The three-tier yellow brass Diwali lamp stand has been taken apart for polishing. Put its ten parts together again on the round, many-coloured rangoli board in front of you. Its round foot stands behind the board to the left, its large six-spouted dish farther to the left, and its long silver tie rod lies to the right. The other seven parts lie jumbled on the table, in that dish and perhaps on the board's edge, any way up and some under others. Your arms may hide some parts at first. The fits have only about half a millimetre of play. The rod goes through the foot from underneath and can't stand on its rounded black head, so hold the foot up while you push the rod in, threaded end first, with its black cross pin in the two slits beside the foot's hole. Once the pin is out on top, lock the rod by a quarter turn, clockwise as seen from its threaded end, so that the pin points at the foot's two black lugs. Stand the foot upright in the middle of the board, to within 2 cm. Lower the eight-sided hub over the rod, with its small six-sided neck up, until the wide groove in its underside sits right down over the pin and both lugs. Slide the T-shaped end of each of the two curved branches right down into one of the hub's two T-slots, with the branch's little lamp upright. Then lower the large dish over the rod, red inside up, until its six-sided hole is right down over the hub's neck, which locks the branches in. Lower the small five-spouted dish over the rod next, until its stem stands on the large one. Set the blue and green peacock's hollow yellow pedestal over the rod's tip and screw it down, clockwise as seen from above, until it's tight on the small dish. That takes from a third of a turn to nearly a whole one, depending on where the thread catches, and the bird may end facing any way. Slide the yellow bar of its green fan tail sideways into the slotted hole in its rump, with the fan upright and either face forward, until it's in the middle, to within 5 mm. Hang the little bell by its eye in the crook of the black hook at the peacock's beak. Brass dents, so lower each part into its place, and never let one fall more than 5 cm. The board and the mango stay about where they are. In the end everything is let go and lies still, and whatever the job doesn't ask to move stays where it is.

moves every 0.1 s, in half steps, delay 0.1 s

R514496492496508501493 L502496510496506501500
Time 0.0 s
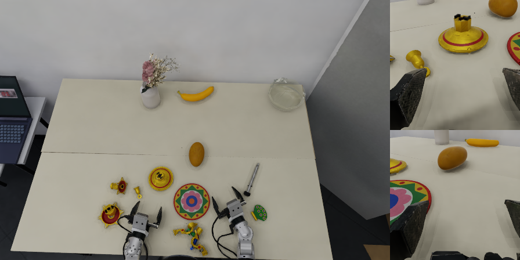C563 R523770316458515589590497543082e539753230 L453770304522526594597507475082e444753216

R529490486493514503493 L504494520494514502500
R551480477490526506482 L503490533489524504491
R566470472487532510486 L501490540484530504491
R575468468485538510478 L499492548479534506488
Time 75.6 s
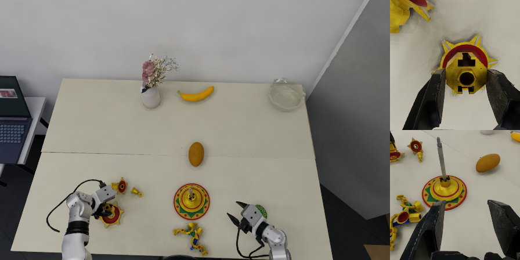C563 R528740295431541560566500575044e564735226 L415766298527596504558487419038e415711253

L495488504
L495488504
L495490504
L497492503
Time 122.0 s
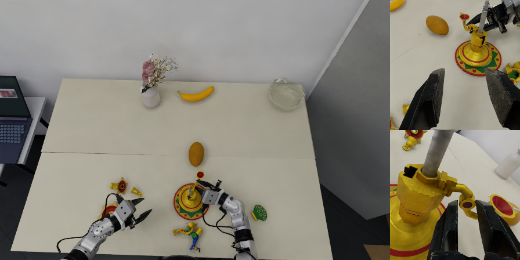C563 R496761322418521554539452578016e540746252 L456740297571543556562501421042e412696234

R503524497
R503522497493502498490
R503522497492502497490
R503520497492502497490
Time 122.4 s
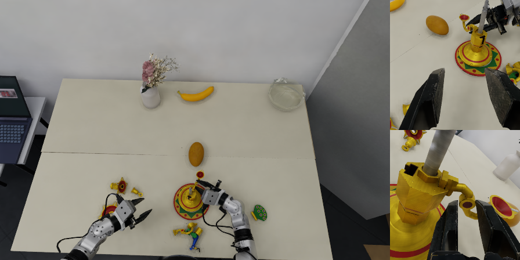C563 R496761322418519554540451578016e540746253 L456740297571543556562501421042e412696234

R503520497492502497490
R503520497492502497490
R502518495494500496490
R503516497
R503512497
hold
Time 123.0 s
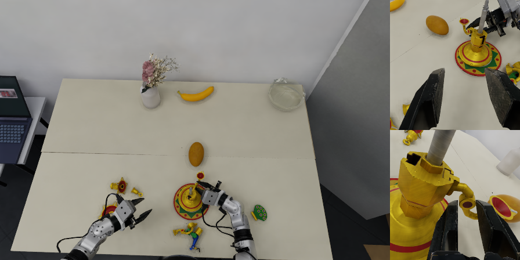C563 R496764322419523554539453579016e540746252 L456740297571543556562501421042e412696234

hold
hold
R502500499501500502514
R502500499501500502513
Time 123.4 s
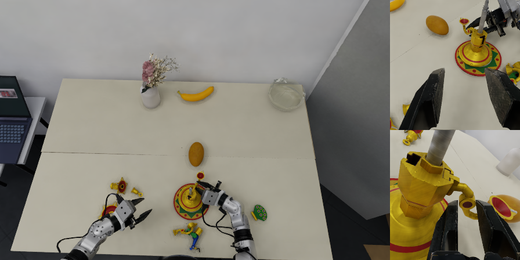C563 R496764321419523554539453579017e540746252 L456740297571543556562501421042e412696234

R503498501501502502510
R498486505
R498486505
R500490504
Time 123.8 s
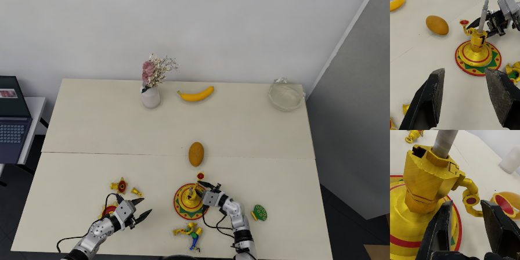C563 R497765321419524553539454580028e540746252 L456740297571543556562501421042e412696234

R511488496 L509506496493504503500
R523488487 L517514493486508503500
R538486472 L528524489476514505500
R549482466 L536526488471518503500
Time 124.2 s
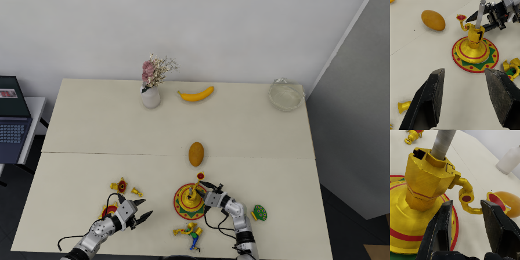C563 R499764319419523554540453579028e542747250 L458742296571548551559497420042e412696236

R553468460491506504500 L537528485467520504500
R550458457481510507500 L535528486467520504500
R532464468483510507500 L525518492477514503500
R532460468480512508508 L526516494477512503500
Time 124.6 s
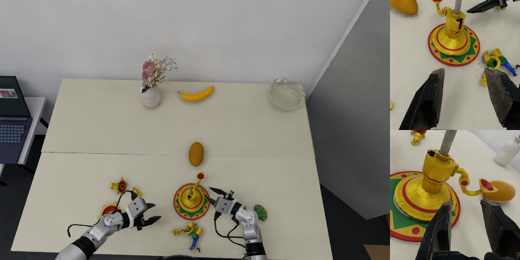C563 R509759313421525556544459580028e548747241 L465748293576557531548482414042e414696244

R541458462475516508508 L527518492475514503500
R539462463475514508500 L527518492477514503500
R539458463473514508505 L526516494477512503500
R546458458471518509500 L529520491474514504500
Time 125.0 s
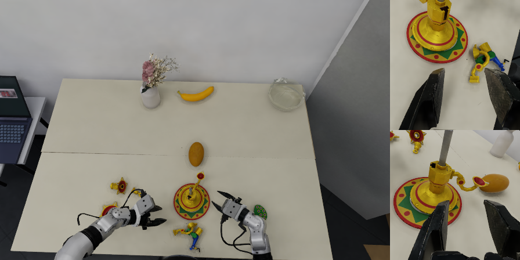C563 R515752307424530558551472581036e554745235 L470752290577562515541471413042e417695252

R541464462472516507500 L525518492476512505500
R540462460473516508500 L525520492475512503500
R547464460471518507500 L529522491474514504500
R540472465476516505500 L526518494477512503500
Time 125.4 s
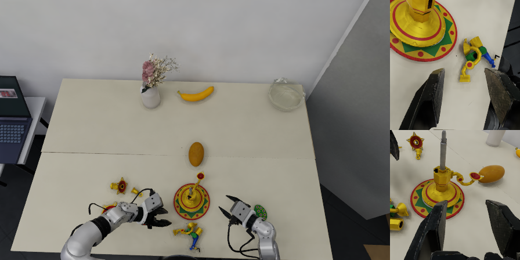C563 R522745300428536560560487579039e558742231 L475756288576565497533458415042e421696260

R532478472481514506506 L525516497475512503500
R530484477483512505506 L526518496475514503500
R527488481486510503500 L525516497478512504500
R517496489492506501500 L518510502484508502500e521522522
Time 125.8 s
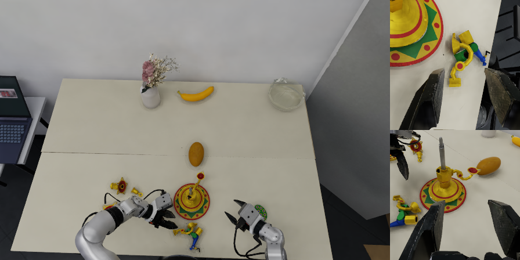C563 R526740296431540561565497576045e561739229 L480761285573565479525445420042e428699268

R511502496496504500500 L517508500484508502500e517524517
R510504498 L517506500488508503500
R510504498 L515502505493508503500
R508504499 L510500504494506502500
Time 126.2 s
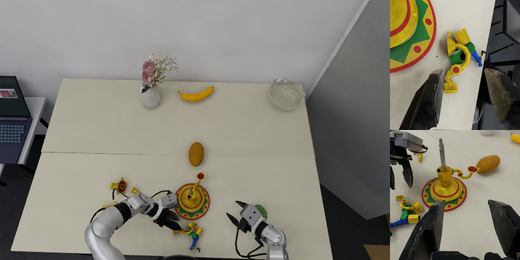C563 R527739295432540561566499575045e561738229 L483763283571563468522437425042e432704271

R509506501 L510504503493504503500
R506504500 L510504503492504501500
R506504500 L512506502490506502500
R505502502 L506500504494504502500
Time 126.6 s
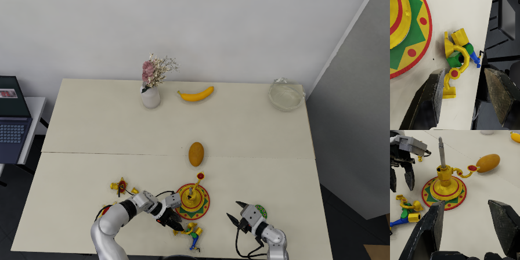C563 R528740295432541561566499575045e561738228 L486765283569562461520433428042e435705273

R503502501 L500498506
L498496505e495504498
L498496507e495504498
L500494506
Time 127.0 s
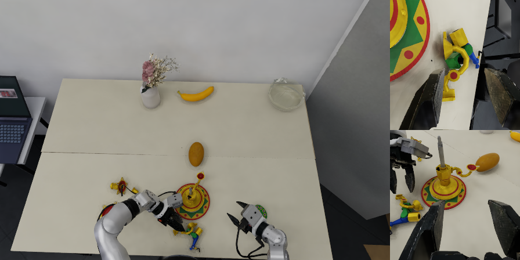C563 R528740295432541561567500575045e561738228 L486766282568561458519431430042e436707274

L500492511
L500496506
L500498504
hold
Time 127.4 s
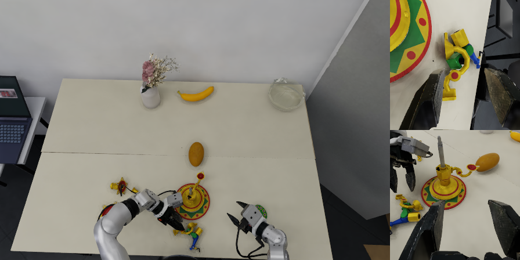C563 R528740295432541561567500575045e561738228 L486765283568561459519432429042e436707274

hold
hold
hold
hold
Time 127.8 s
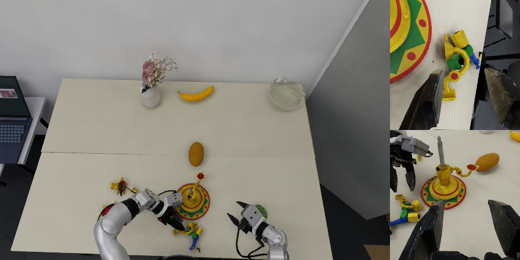C563 R528740295432541561567500574045e561738228 L486765283568561459519432429042e436707274

L509514494502498499500
L519528488
L525534486504498500500
L528530484
L525522486
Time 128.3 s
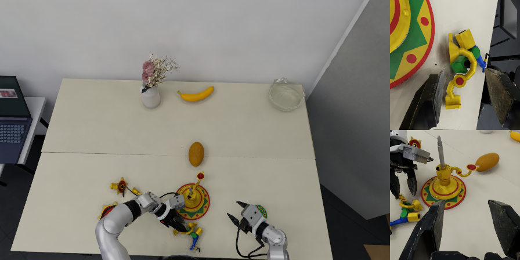C563 R528740295432541561567500574045e561738228 L488769282567563462521434428042e437709274

L521518487
L518514491
L518512491
L514508492e499518496
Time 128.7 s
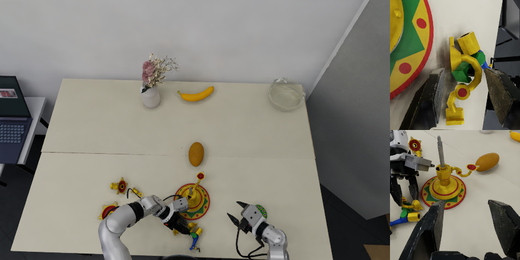C563 R528740295432541561567500574045e561738228 L491772281567564462521434427042e438712275

L509504494e496514495
L503502497
hold
L501500497500500500460
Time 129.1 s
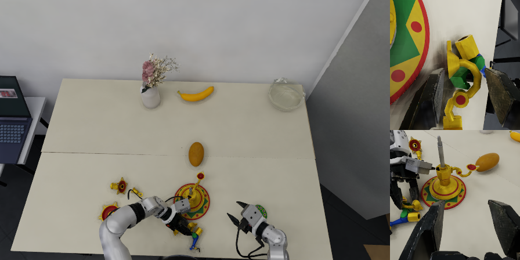C563 R528740295432541561567500574045e561738228 L493773280568563462520434428042e438714274

L499502498500500500460
L499502498500500500467
L499502498500500500467
L499502498500500500467
L499494498
L499486498
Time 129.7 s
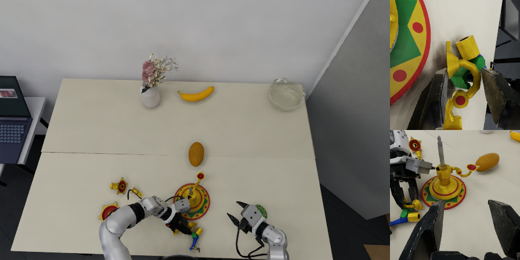C563 R528740295432541561567500574045e561738228 L493773280568563463521434428034e438713274

L501474497
L504464500
L506456500
L504454500
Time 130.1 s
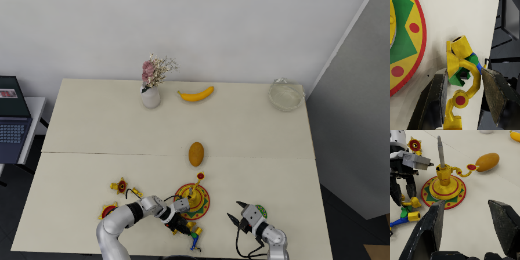C563 R528740295432541561567500574045e561738228 L492769280567564463521435427034e436711274

L504468499
L506482498e495500498
L506492500e497506499
L503494501
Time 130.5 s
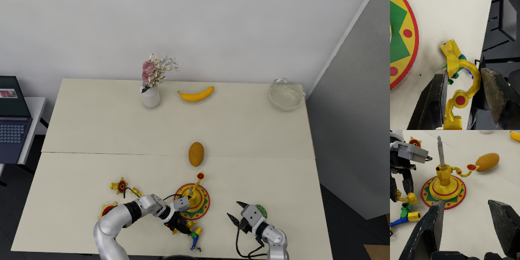C563 R528740295432541561567500574045e561738228 L492765280568563462521434428034e435708274

L501496502
L503496501
hold
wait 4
L501496497507504497490
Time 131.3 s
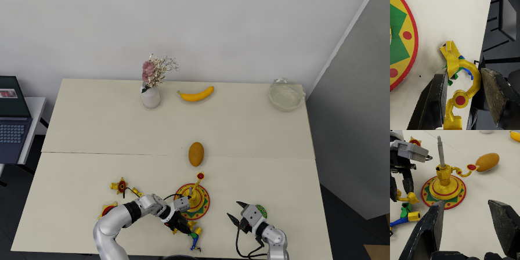C563 R528740295432541561567500574045e561738228 L492765280568563462521434428034e435709273

L501494497512508493490
L500490496523514489490
L499488496531518486490
L500486494536522483490
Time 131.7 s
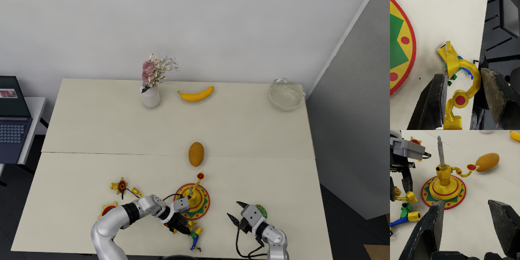C563 R528740295432541561567500574045e561738228 L492764279569563464516438423034e434708273

L502486493538522483490
L501486491540522482490
L501486491538522481490
L503484490538524481490
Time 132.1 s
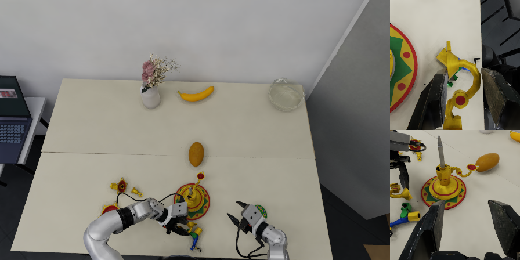C563 R528740295432541561567500574045e561738228 L492760279571564470499458409034e429707269

L501484491538524481490
L501484491539524480490
L501486491539524480490
L502484488539524480490
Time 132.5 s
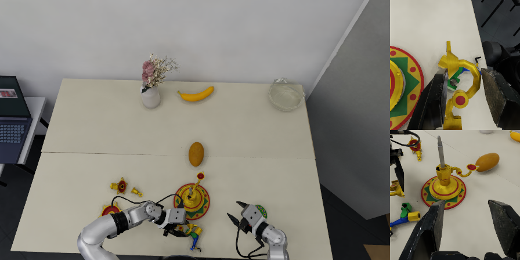C563 R528740295432541561567500574045e561738228 L492757277574562474482481404034e425706266

L502484488538522481490
L502484488538522481490
L500484489538524481490e482514481
L500484489538524481490e484514481
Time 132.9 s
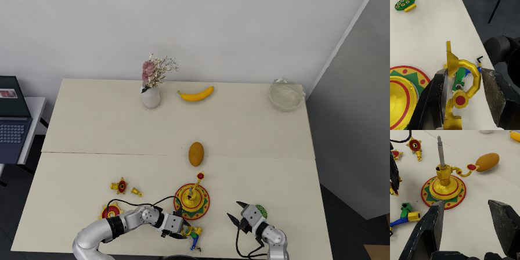C563 R528740295432541561567500574045e561738228 L491755276577560478468505405034e422706263

L501480491539524480490
L503478490539524480490
L500482489538522481490
R492498497502494506500 L499482487538522481490
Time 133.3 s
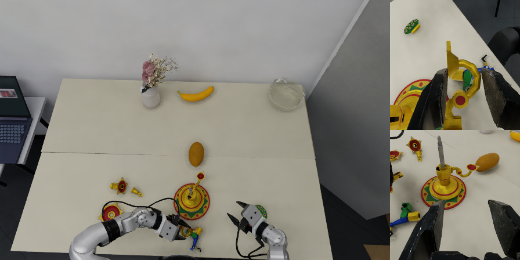C563 R528740295432541561567500574045e561738228 L491752275580556480457531415034e420708261

R484498491504486509500 L499482487538524481490
R470496484506476515500 L501482487538524481490
R464496480507470519500 L500484489538522481490
R458494476509466522495 L498484490535522480490
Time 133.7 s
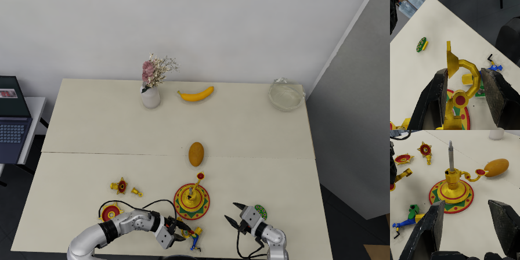C563 R524739293424535555559502581045e560739228 L491749273583552481451554431034e419708259

R455494473510464524495 L497484488535522480490
R452494472510462524495 L497484488536522482490
R452494472510462524500 L497482488536522482490
R453492473510462524500 L497482488536522482490
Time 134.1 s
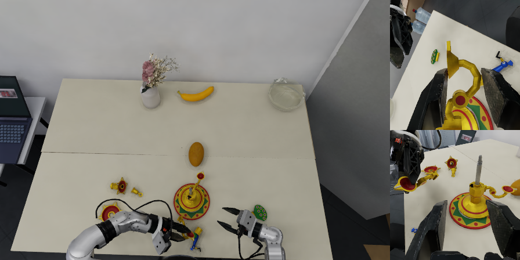C563 R516738288410520538540505592039e558742228 L491746272586547481450573453034e418709258

R452492472510462524500 L497484488536522482490
R452494472510462524495 L497484488536522482490
R451494470511462523495 L496484489536522482490
R453494469511462523495e491506521 L496484489535522480490
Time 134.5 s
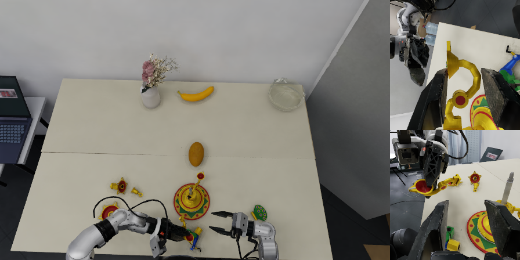C563 R508737283402504518518503598036e554745231 L491743271588542480454586478034e418710258

R457494472509464522500e495500521 L497486488532522483490e498518494
R468492478506472519500 L498490490523514487490
R474490482505476517500 L499488492519512488490
R476492482506480515500 L500486494519512488490
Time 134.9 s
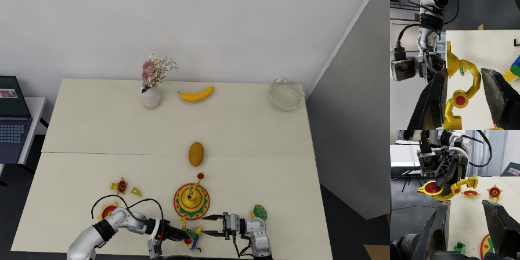C563 R502737279400493499500499600032e553746234 L491741270590538478461592499034e417712257

R476492484506480515500e502496516 L499490492517512489490
R480492487505484513500e508492514 L499494492513510490490
R482492488503484512500 L499492492515512490490
R483490490503486512500 L498490490517514489490
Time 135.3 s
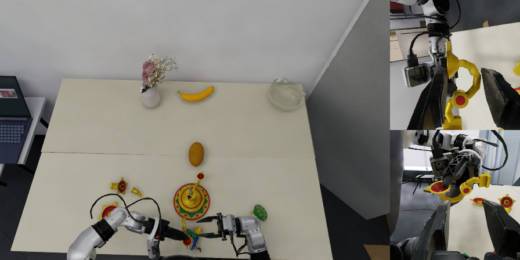C563 R498736276402487489489496599032e552746236 L490739269590536476466593513034e417712257

R486492491503488512500 L497490488517514489490
R491492493503492507500 L498492490515512490490
R497494497502496506500e514486509 L500492489515512490490
R499494498e518484508 L499496492508508493490
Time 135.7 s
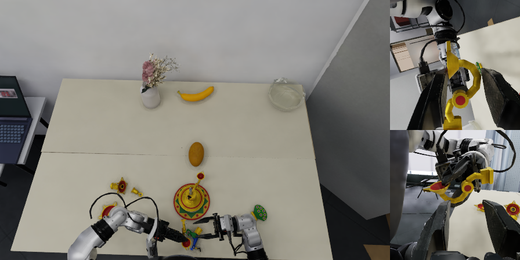C563 R496736275403483483484494599032e551746238 L490737268590534473473593526034e417713257

R500492500 L499498492
R496490500 L500500494
R498492501 L500500494
R500494500 L500500494
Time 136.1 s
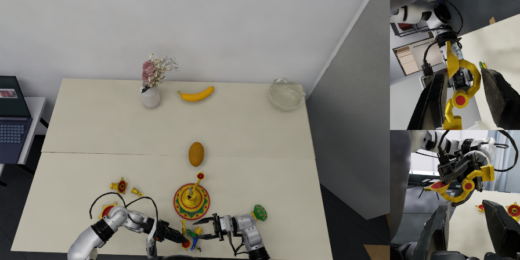C563 R496736275403482482483494598032e553745238 L490737268590534473475592531034e417713257

L500500494
L500500496
hold
hold
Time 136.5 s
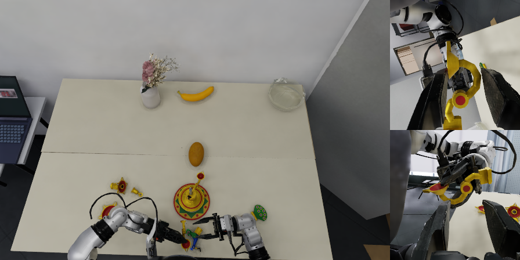C563 R496735275403482482483494598032e553745238 L490737268590533472476592529034e417714257

hold
R484498498
R471496498
R473496498500498500500
R475500497
R477502496e502496510
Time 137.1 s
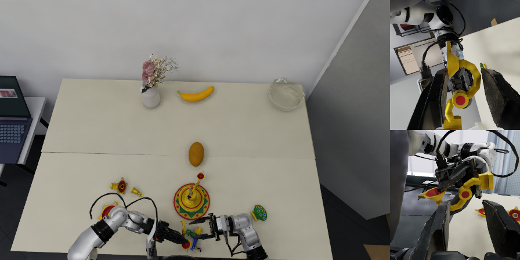C563 R493734275404481482483493598032e552745239 L490737268590532472476593529034e417714256

R477500496e504494509
R481498495
R481496497
R488498496
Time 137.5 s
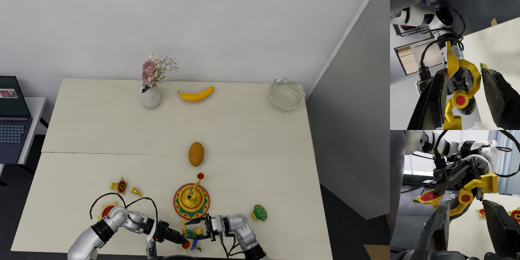C563 R489734274403482482483493598032e553744240 L490737267590532472476593529034e417714256

R486498497
R486500497
R488502498
R493502498
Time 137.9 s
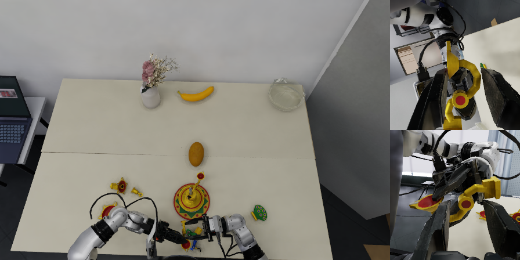C563 R487733274404481482483494598032e552745241 L490737267590532472476593529034e417714256

R496502500
R496502500
R497502499
R497502499502498499468
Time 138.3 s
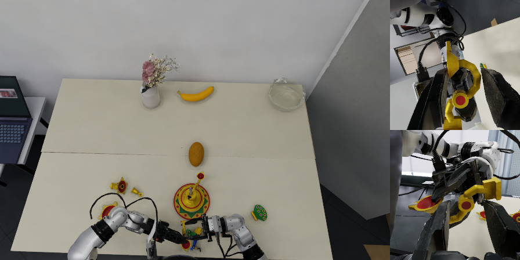C563 R487733274404481482483494598032e552745241 L490737267590532472476593529034e417714256

R497502499502498499468
R498502501500500500483
R498502501500500500485
R500502500500500500485
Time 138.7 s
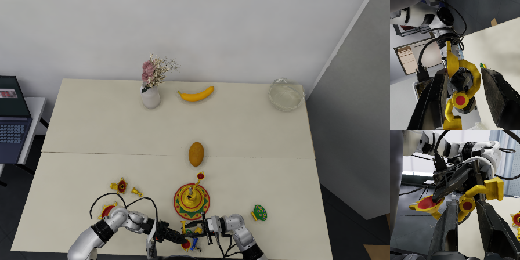C563 R486733273404481481482493598016e552745241 L490737267590533472476593529034e417714256

R500502500500500500485
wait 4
L500498500500500500514
L500498500500500500511
L500498500500500500509
hold
hold
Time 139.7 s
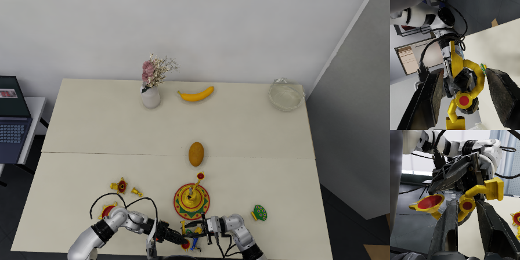C563 R486734273404482481482493598016e551745241 L490737267590532471476593529044e417714256

hold
L487496505
L474492510
L454484518
L441480524
L447486523491490499500
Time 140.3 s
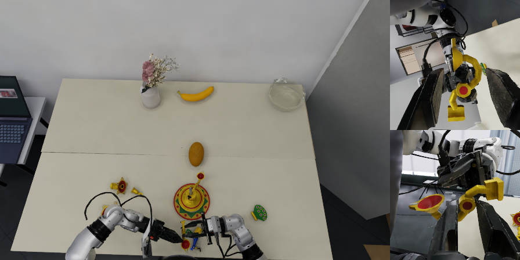C563 R486734273404482481482493598016e551745241 L485735268590531471477593528044e416712255

L459494523480482499500
R500506511497506497490 L474500521471474497500
R499514520492512497490 L480500521464472495500
R501526534487522494490 L482504520462472496500
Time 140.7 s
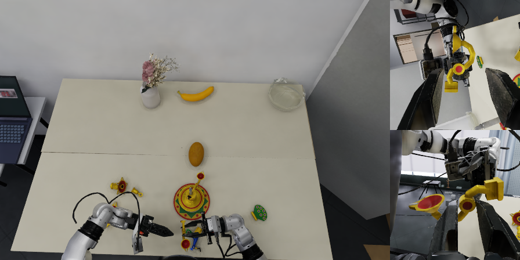C563 R486734274403482482483494598016e551745241 L479733272593527477476596515044e415710253

R500536543484528493490 L482506520462470496500
R498542550482532492490 L481506518462470496500
R497544553480534493490 L482508520464470495500
R498546555479536491490 L483506522464470495500
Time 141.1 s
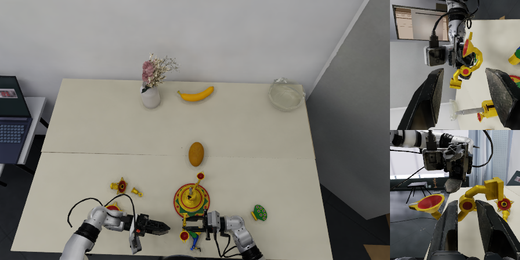C563 R486739282401484501500505600016e551746239 L476734275597521487478597489044e414709251

R498546555479536491490 L483508522462470496500
R500548554479534491490 L480508521462470496500
R500548554479534491490 L480508521462470496500
R498546550481532490490 L481506523464470495500
